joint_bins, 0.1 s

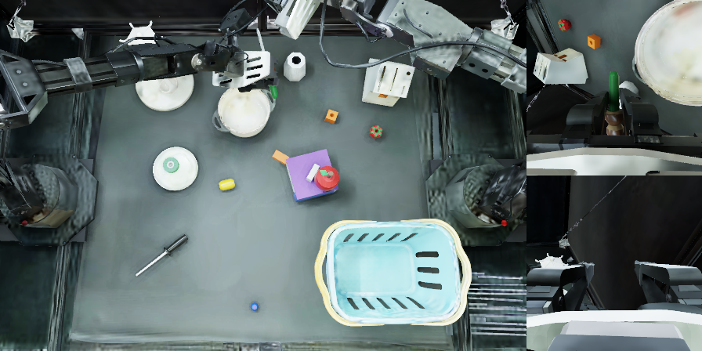R joints -33 -2 8 -15 5 0, 304 6 364, 54 81 -21, 83 -49 26, 43. L joints 31 18 12 -34 20 -27, 238 -18 112, 16 -67 -72, 16 74 -65, 12. Camera -120 0 850, 21 0 -98, 0 -100 0

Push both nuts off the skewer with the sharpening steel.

134 134 122 137 138 119 185 128 126 134 104 134 129 0
